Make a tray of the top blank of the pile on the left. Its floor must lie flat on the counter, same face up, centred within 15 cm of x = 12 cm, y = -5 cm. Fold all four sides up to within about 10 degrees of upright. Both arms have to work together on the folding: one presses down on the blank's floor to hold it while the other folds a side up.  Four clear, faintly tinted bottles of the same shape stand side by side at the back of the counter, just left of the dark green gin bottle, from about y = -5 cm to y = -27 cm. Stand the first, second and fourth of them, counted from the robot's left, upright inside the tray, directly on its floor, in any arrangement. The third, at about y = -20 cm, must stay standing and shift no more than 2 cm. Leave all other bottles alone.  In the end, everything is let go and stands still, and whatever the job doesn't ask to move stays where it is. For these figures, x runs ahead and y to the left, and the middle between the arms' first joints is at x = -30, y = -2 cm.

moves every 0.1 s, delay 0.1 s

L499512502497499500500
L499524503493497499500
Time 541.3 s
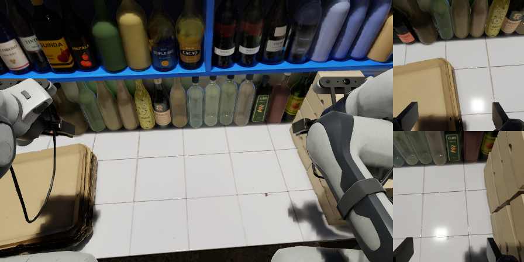C551 R580645363499588547600500503088e568598213 L406644360500588547600500501088e423598210

L498543506488495499500
L496556509484493499500
L495566513481492499500
L493570516480491499500
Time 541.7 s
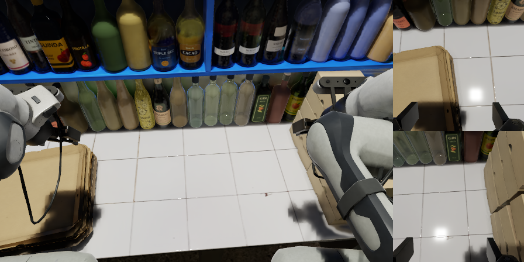C551 R580645363499588547600500503088e568598213 L406657360500593536600498505088e422590218

L492572517480491499500
L491571517479490499500
L492567518480491500500
L492562519480491500500
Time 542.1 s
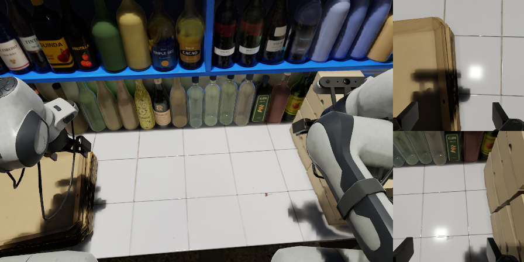C551 R580645363499588547600500503088e568598213 L405679362500599516599498513088e421578237

L493551519484492500500
L493542517487493500500
L494525515492495500500
L495511511496497500500
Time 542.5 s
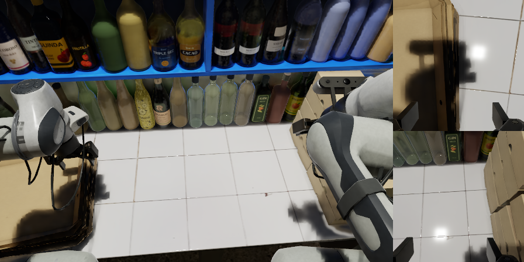C551 R580645363499588547600500503088e568598213 L404693365500600502598500518088e420571256

L496500509
L497495506
L498494504
L498495503
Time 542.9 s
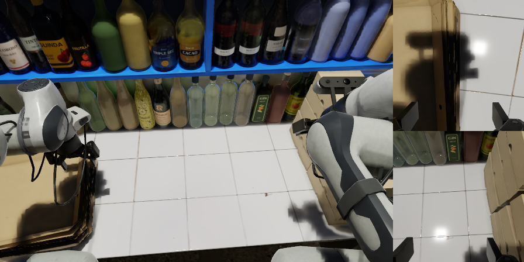C551 R580645363499588547600500503088e568598213 L403695366500600499598500519088e420570263

L499496502
L500497501
hold
hold
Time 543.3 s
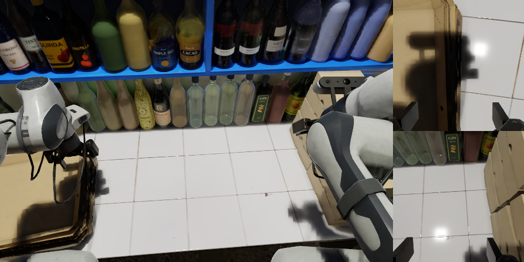C551 R580645363499588547600500503088e568598213 L403694367499600500598501520088e420570263

hold
hold
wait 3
L497507496500500500460
L493514493500499500460
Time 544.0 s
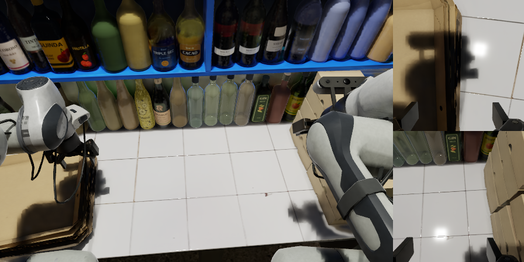C551 R580645363499588547600500503088e568598213 L403694367500600500598500521087e420570263

L488524490500499500460
L485533487500499500460
L484536489501499500463
L485537492501500500474
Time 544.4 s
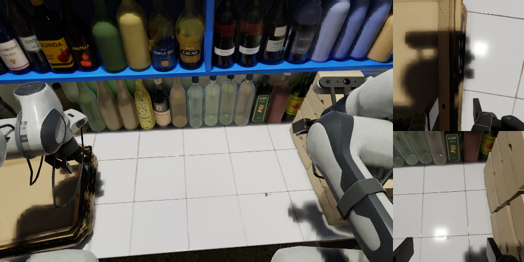C551 R580645363499588547600500503088e568598213 L401698364500600499597500524039e420570264

L487535495501502500488
L489532497
L491530499500503501500
L491529500500503501500
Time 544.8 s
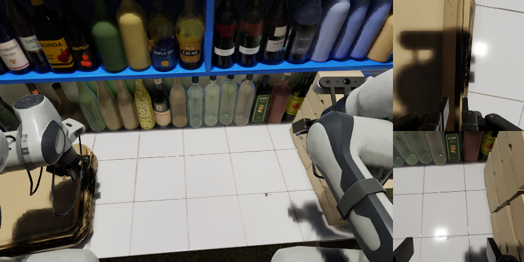C551 R580645363499588547600500503088e568598213 L398706362501600500597500526020e419569267

L492527500500504501500
L492525500500504501500
L493520500501504501500
L493515500501504501500
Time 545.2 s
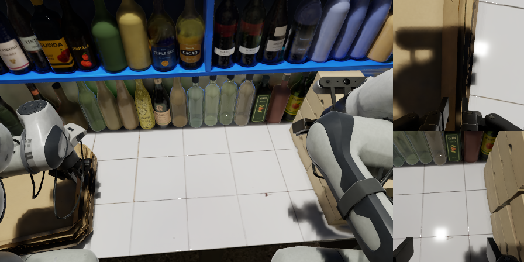C551 R580645363499588547600500503088e568598213 L398711362500600499597500526020e418569272

L494511500501504501500
L494509499501504501500
L494509499501504501500
L494509499501504501500
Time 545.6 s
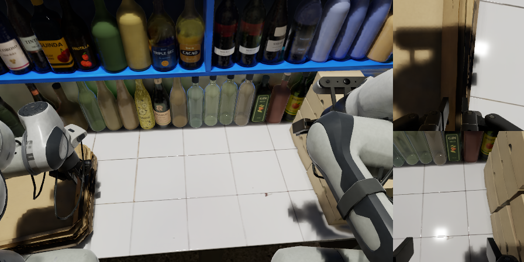C551 R580645363499588547600500503088e568598213 L398712362500600499597500526020e418569274

L495508499500503501500
L496507499
L498504500
hold
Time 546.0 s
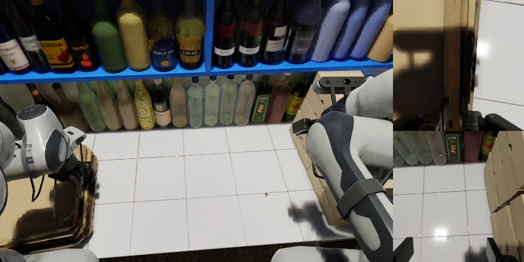C551 R580645363499588547600500503088e568598213 L396714362500600500597500523020e417569275

hold
L501498501
L501498501
L501498501
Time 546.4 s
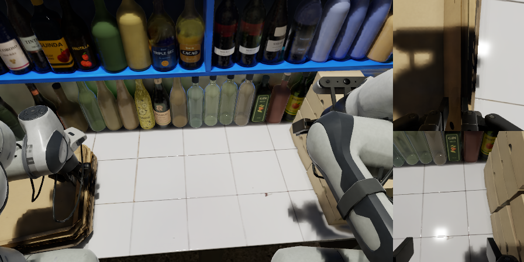C551 R580645363499588547600500503088e568598213 L396714362500600500597501523020e417569276

L501498501
L501498501
L501498501
L501498501
L501498501
L501498501
L501498500
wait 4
L499500499
L498502498
L498503498
L498505499
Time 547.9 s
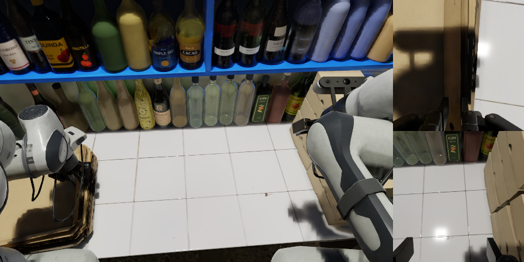C551 R580645363499588547600500503088e568598213 L396714362500600500597501523020e417569276

L499506499
L499508499
L500509499
L500510499
L500511499
L500513499
L500513499
L500514500
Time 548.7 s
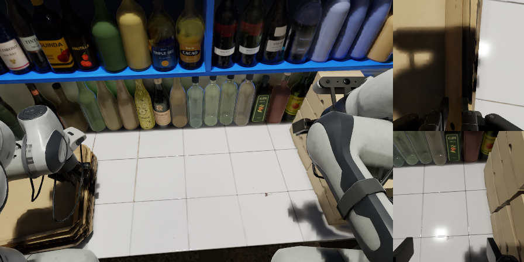C551 R580645363499588547600500503088e568598213 L396715362500600499597500523020e417570276

L500513500
L500513500
L500511500
L500510500
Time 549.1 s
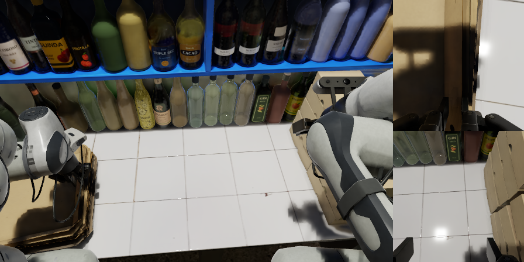C551 R580645363499588547600500503088e568598213 L396716362500600499597501523020e417570278

L500509500
L500500500
L500500500
hold
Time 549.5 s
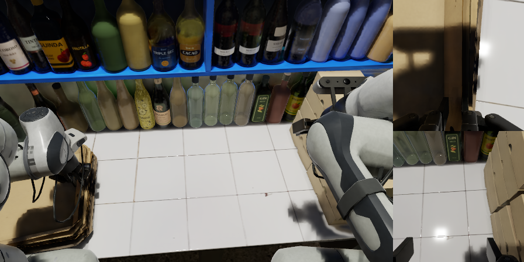C551 R580645363499588547600500503088e568598213 L396716362500600499597501523020e417570278

hold
L500498499
L500498499
L500498499501501499481
L500498499501501499481
L500498499501501499483
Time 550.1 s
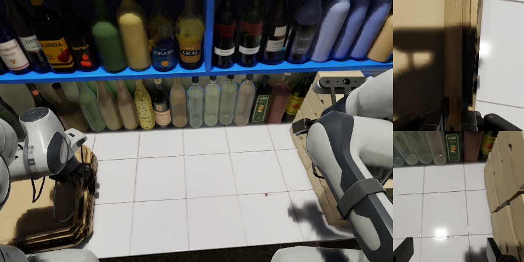C551 R580645363499588547600500503088e568598213 L395716362500600499597501523003e417570278

L500498499
L500498499
L500498499
L500498499
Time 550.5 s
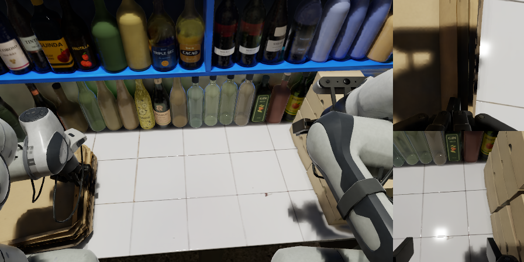C551 R580645363499588547600500503088e568598213 L395716362500600500597500523002e417570278

L501498499
L502498499
L503498499
L502493499
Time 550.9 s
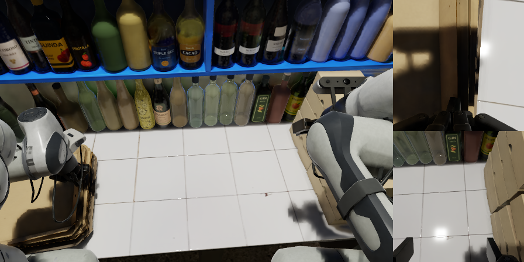C551 R580645363499588547600500503088e568598213 L395716362500600500598500522002e417570277

L502488500
L502483499
L502480498
L502484497
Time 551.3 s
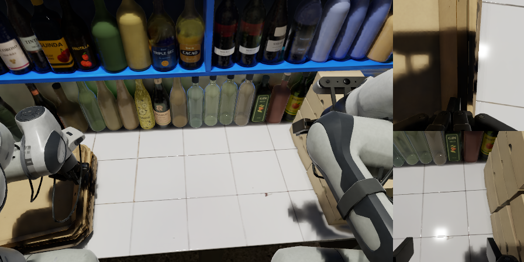C551 R580645363499588547600500503088e568598213 L395714363500600502598500522002e417569275

L501489497
L501495497
L501499497
L501501496497499500500
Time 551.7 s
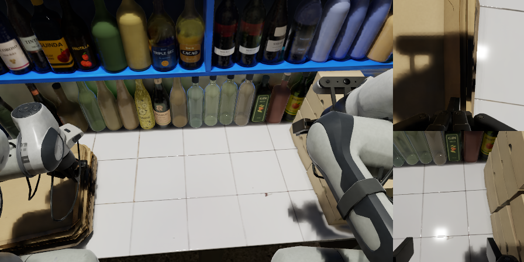C551 R580645363499588547600500503088e568598213 L395710363500600503598499522001e418569271

L501501496497499500500
L500500498
hold
L500499502
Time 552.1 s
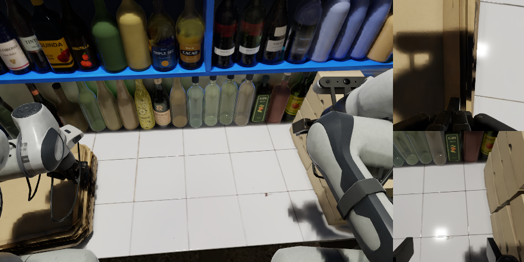C551 R580645363499588547600500503088e568598213 L396711361501600501598499522001e418569271

L499499503
L499499503
L499499503
L499500502
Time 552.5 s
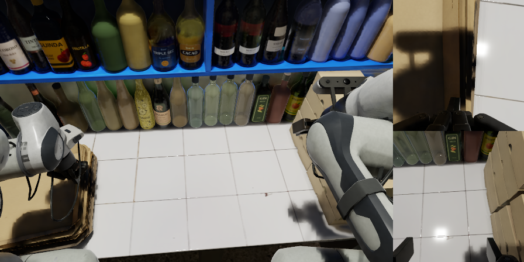C551 R580645363499588547600500503088e568598213 L396710362501600500598499522001e418569271

hold
hold
L498502500
L498502500
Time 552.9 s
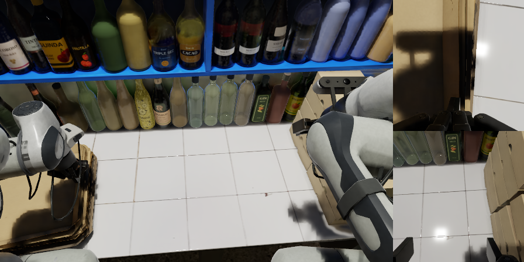C551 R580645363499588547600500503088e568598213 L396710362501600500597499523001e418569271

L498502500
L498502500
L498502500
L499502500
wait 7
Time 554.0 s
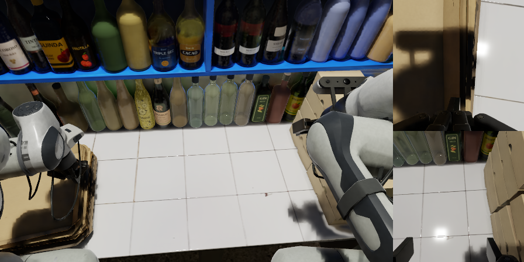C551 R580645363499588547600500503088e568598213 L396710362501600500597500523001e418569272

hold
L499499501
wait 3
L498501500500501500519
L498503500500501500519
L498507500500501500517
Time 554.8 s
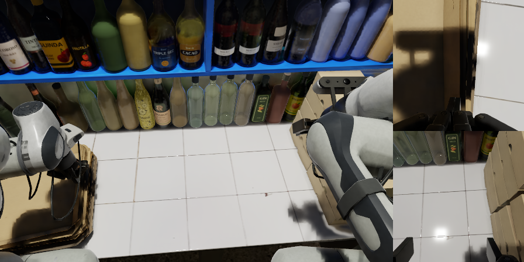C551 R580645363499588547600500503088e568598213 L396710362501600500597500523014e418569272

L498510500500501500505
L498511501
L498512501
L499510501
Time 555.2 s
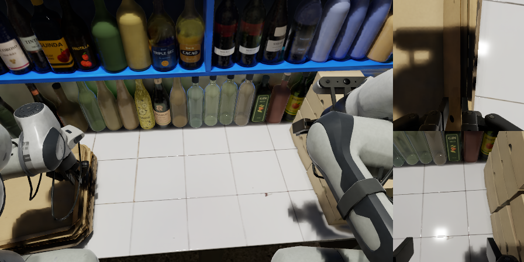C551 R580645363499588547600500503088e568598213 L395713362500600499597500523020e417569274

L499508501
L499505501
L499502501
hold
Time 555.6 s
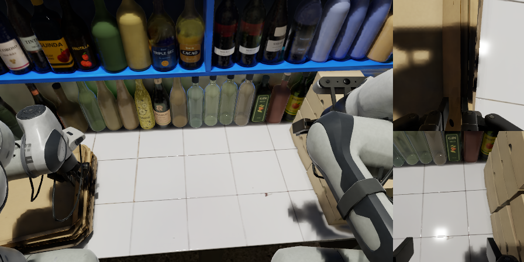C551 R580645363499588547600500503088e568598213 L395714362500600499597500523020e417569276

hold
hold
hold
hold
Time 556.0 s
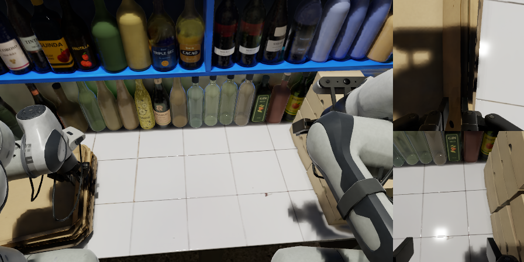C551 R580645363499588547600500503088e568598213 L395714362500600500597500523020e417570276

L500501498
L500501498
L500501498
L501501498
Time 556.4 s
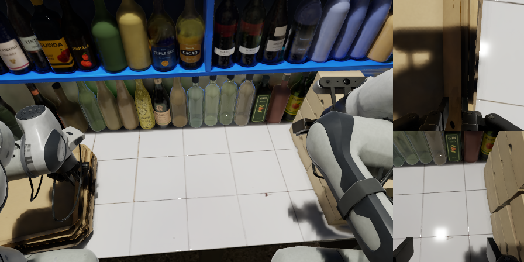C551 R580645363499588547600500503088e568598213 L395714362500600500597500522020e417570276

L501501498
L502501499
L502501499
hold
hold
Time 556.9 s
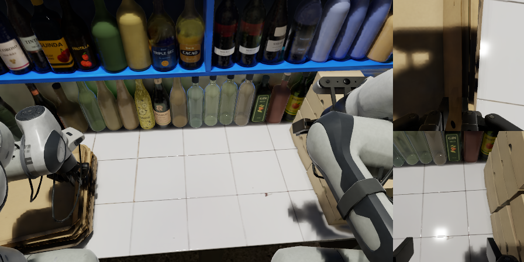C551 R580645363499588547600500503088e568598213 L395715362500600500597500522020e417570276

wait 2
L501501500
L501502500
L501504500
L501505500
L501506501
L501506501
L501506501
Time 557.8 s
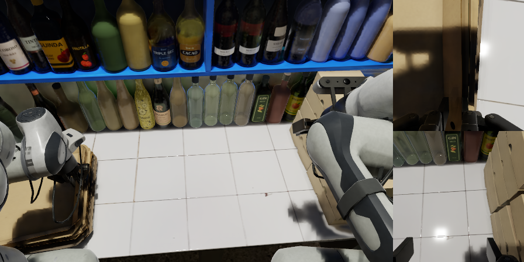C551 R580645363499588547600500503088e568598213 L395716362500600500597500522020e417570277

L501506501
L501505501
L501505501
L501504501
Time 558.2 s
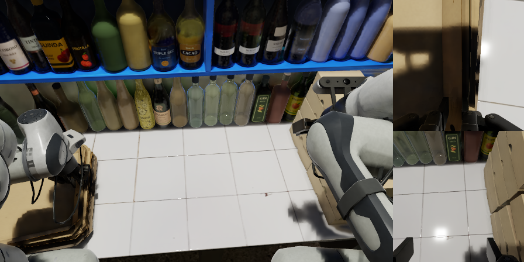C551 R580645363499588547600500503088e568598213 L395717362500600500597500522020e416570279

L501504501
L501504500
L501504500
L501504500
L501504500
L501504500
L501504500
L500503500
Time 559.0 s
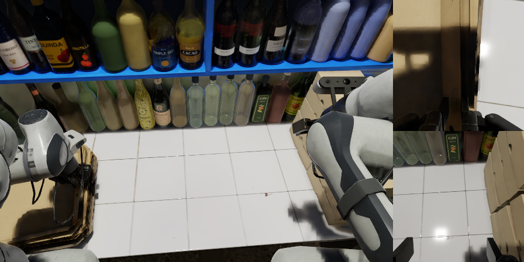C551 R580645363499588547600500503088e568598213 L395718362500600500598500522020e416570279

hold
hold
hold
hold
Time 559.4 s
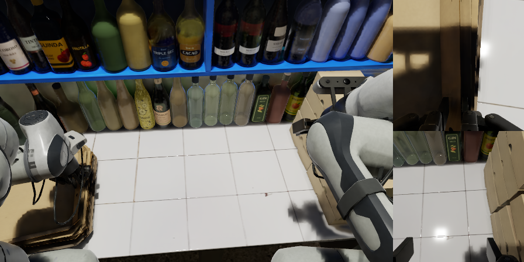C551 R580645363499588547600500503088e568598213 L395719362500600500597500522020e416570280

L501498501
L502497502
L502497502
L502497502
L501497502
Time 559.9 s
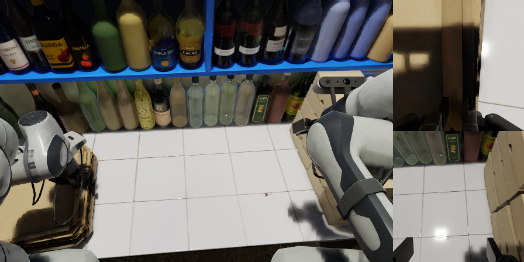C551 R580645363499588547600500503088e568598213 L395719361500600500597500523020e416570280

L501497501
L501497501
L501497501
L501497501
L500498500
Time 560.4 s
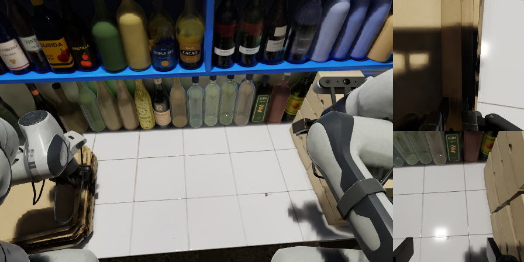C551 R580645363499588547600500503088e568598213 L395719362500600500597500522020e416570280

L500498499
L500499498
L500499498
hold
hold
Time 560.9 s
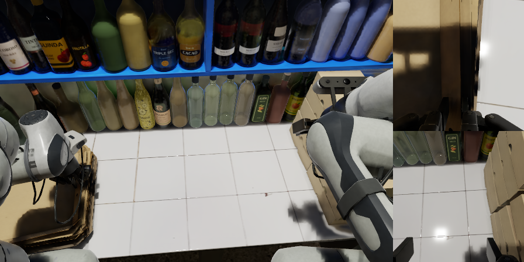C551 R580645363499588547600500503088e568598213 L395719362501600500598500522020e416570280

hold
L499498499
L498498499
L498498499500499501481
L498498500501499501481
L498498500501499501483
L499498499500499501490
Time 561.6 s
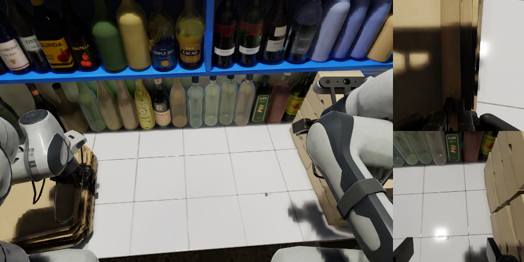C551 R580645363499588547600500503088e568598213 L395718362501600500597500522011e416570280

L499499499500499501490
L499499499500499501490
L499499498
L499499498
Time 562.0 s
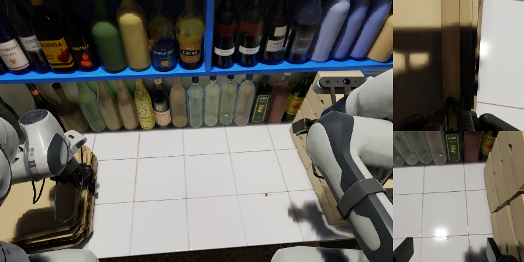C551 R580645363499588547600500503088e568598213 L395718362501600500597500523010e416570280

L499500498
L499500498
L499495498
L499490498
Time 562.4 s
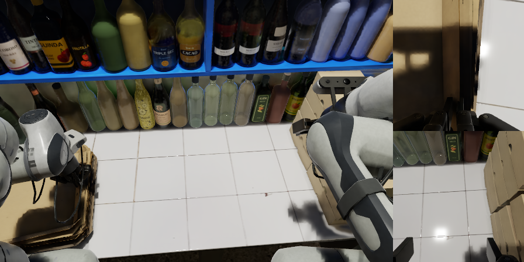C551 R580645363499588547600500503088e568598213 L395718362500600500597500523009e416570279

L499485498
L499480499
L499484500
L499489501
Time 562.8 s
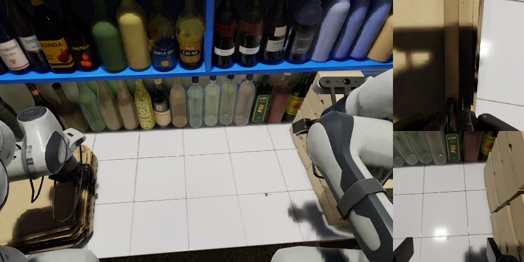C551 R580645363499588547600500503088e568598213 L395714361500600499597500523008e417570276

L499494501
L499498501
hold
hold
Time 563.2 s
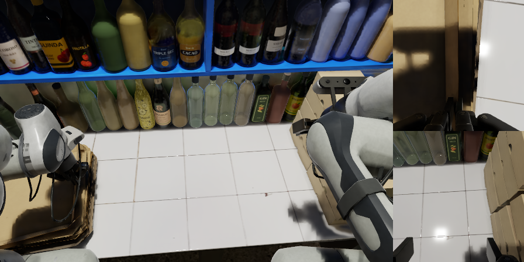C551 R580645363499588547600500503088e568598213 L395713362500600500597500523007e417569273

L498490501499501505494
L497480500498501509493
L496465501497500515494
L496453502497500519494
L497457502498500517495
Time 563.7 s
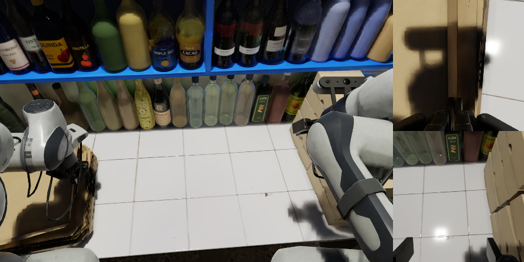C551 R580645363499588547600500503088e568598213 L394706361487599495596514523005e420569269

L497455502498501518496
L496455501497501518500
L496464502497501515500
L498461503498500512500
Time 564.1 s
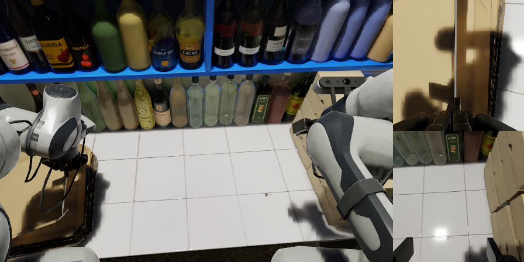C551 R580645363499588547600500503088e568598213 L393695360470595492592531522002e424570262

L498459504498501510499
L498454504498501509499
L499463505499502506499
L515470509500503504499
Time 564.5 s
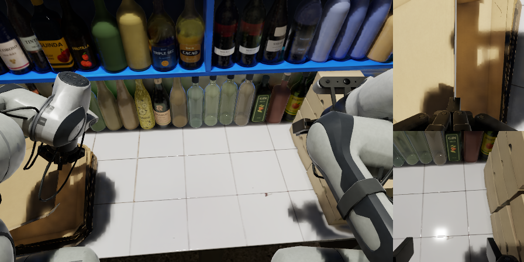C551 R580645363499588547600500503088e568598213 L391683360459591489588542522002e427571258

L530478511500505502498
L542481512499506501499
L539487511499505499499
L545493511499505497499
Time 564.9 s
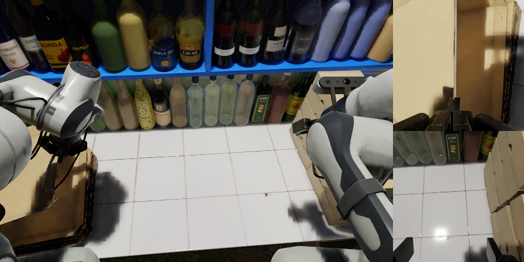C551 R580645363499588547600500503088e568598213 L396675361453588490585548520002e428571256

L550499511499505496499
L558503512499505495498
L552505511498505495499
L554506512498505494499
